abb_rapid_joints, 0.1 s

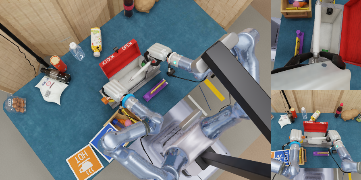R joints 84 -49 9 -125 9 56 -26, 436 -116 231, -4 42 -91, 100 9 0, 15, tips -2 82 128, 0 121 134, -11 89 83, -29 88 79, -49 93 78. L joints -82 -79 -40 -119 -26 104 82, 439 120 235, 14 0 -99, 99 1 14, 21, tips 8 72 133, 10 117 139, 16 85 84, 33 86 78, 51 92 73. Camera 204 194 1292, 16 -15 -98, -66 -75 1
T_ROB_R: MoveAbsJ [84.2,-49.1,8.6,-125.0,9.3,56.0,-25.8], vmax, fine, tool0;
T_ROB_R: g_MoveTo 14.8;
T_ROB_R: Set_thumb [-2.1,82.2,127.8];
T_ROB_R: Set_index [0.4,121.0,134.0];
T_ROB_R: Set_middle [-11.3,89.3,82.7];
T_ROB_R: Set_ring [-29.5,88.4,79.5];
T_ROB_R: Set_little [-48.8,93.4,78.2];
T_ROB_L: MoveAbsJ [-82.2,-78.8,-39.9,-119.1,-26.1,104.3,82.1], vmax, fine, tool0;
T_ROB_L: g_MoveTo 20.8;
T_ROB_L: Set_thumb [7.6,72.1,132.7];
T_ROB_L: Set_index [10.0,117.3,139.1];
T_ROB_L: Set_middle [15.6,85.2,84.1];
T_ROB_L: Set_ring [32.9,86.3,77.6];
T_ROB_L: Set_little [51.3,92.5,73.4];

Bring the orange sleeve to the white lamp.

T_ROB_R: g_MoveTo 0.0;
T_ROB_R: Set_thumb [-2.0,81.9,127.9];
T_ROB_R: Set_index [0.4,120.4,133.8];
T_ROB_R: Set_ring [-29.5,88.4,79.6];
T_ROB_L: MoveAbsJ [-83.8,-80.2,-40.4,-117.9,-26.8,105.2,82.1], vmax, fine, tool0;
T_ROB_L: g_MoveTo 0.0;
T_ROB_L: Set_thumb [7.5,72.0,132.8];
T_ROB_L: Set_index [10.0,117.2,139.0];
T_ROB_L: Set_ring [33.0,86.2,77.7];
T_ROB_L: Set_little [51.2,92.5,73.3];
